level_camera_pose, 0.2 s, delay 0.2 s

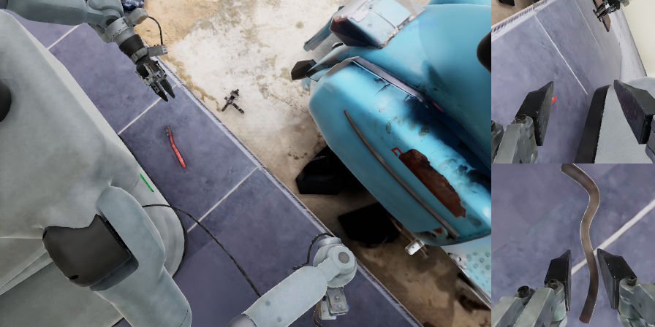R 207 1185 -164, 1 93 -38, -99 -4 -11, 25. L -224 1069 418, 57 33 -75, -19 -84 -51, 54. Camera 1415, 0 98 20, 100 0 0
R552796209501593462401496489025 L444767354557533425481416449054

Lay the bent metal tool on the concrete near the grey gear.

R545793223496598478404490474000 L450766352560525424489409461054
